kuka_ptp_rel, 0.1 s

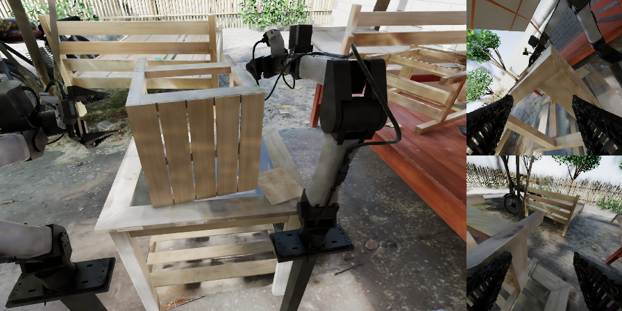R joints -5 86 75 -3 -29 -13, 474 -267 346, 89 41 -21, 44 -89 11, 94. L joints 8 59 35 28 85 41, 239 173 312, 22 -98 1, -68 -16 -72, 93. Camera -345 -37 581, 79 -14 -59, -17 -99 0

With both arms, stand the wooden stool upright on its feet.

R: PTP_REL {A1 -0.75, A2 1.08, A3 -2.63, A4 4.29, A5 -2.89, A6 0.12}
R: GRIP(93.8)
L: PTP_REL {A1 0.01, A2 -0.68, A3 -0.85, A4 1.55, A5 -0.02, A6 -2.47}
L: GRIP(94.0)
